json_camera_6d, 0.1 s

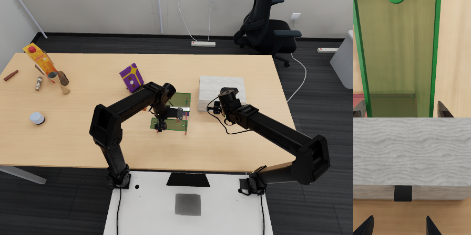R 232 -55 920, 7 -26 96, 100 6 -5, 45. L -61 28 944, 13 52 84, -8 85 -52, 62. Camera 905, -2 -51 -86
{"right": {"position": [0.232, -0.055, 0.920], "rotation": [0.045, -0.962, -0.268, 0.997, 0.061, -0.054], "gripper": 0.045}, "left": {"position": [-0.061, 0.028, 0.944], "rotation": [0.988, 0.001, -0.152, -0.081, 0.852, -0.518], "gripper": 0.062}}

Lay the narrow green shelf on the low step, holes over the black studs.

{"right": {"position": [0.232, -0.055, 0.920], "rotation": [0.045, -0.962, -0.269, 0.997, 0.062, -0.054], "gripper": 0.046}, "left": {"position": [-0.055, 0.023, 0.947], "rotation": [0.985, -0.004, -0.170, -0.086, 0.852, -0.517], "gripper": 0.021}}
